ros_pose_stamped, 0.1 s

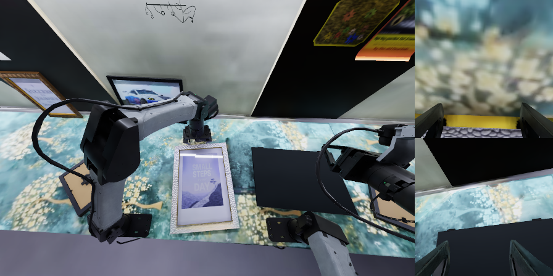R 206 -346 236, 81 -2 -59, -12 -98 -13, 59. L 335 57 15, -5 4 -100, 11 -99 -4, 74. Camera 64 1 553, 48 2 -88, 2 -100 -1
right_pose: {position: {x: 0.2061, y: -0.3459, z: 0.2360}, orientation: {x: -0.888, y: 0.085, z: -0.451, w: 0.032}}
right_gripper: {position: 0.0588}
left_pose: {position: {x: 0.3351, y: 0.0574, z: 0.0149}, orientation: {x: -0.998, y: -0.054, z: 0.022, w: 0.019}}
left_gripper: {position: 0.0736}

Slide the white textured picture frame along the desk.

right_pose: {position: {x: 0.2062, y: -0.3459, z: 0.2360}, orientation: {x: -0.888, y: 0.086, z: -0.451, w: 0.031}}
right_gripper: {position: 0.0598}
left_pose: {position: {x: 0.2847, y: 0.0569, z: 0.0207}, orientation: {x: -0.993, y: -0.052, z: 0.102, w: 0.023}}
left_gripper: {position: 0.0740}
